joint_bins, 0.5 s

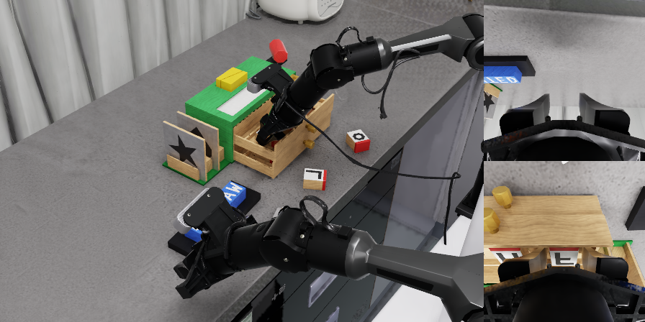R joints 42 107 -86 -21 50 48, 390 -50 77, 51 3 -86, -5 100 1, 47. L joints 9 49 -31 -6 29 8, 256 325 117, 74 6 -67, -8 100 0, 40. Camera -188 752 806, 49 -60 -63, -78 -63 0

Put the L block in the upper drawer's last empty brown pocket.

132 110 123 134 143 116 136 128 128 128 128 128 128 117
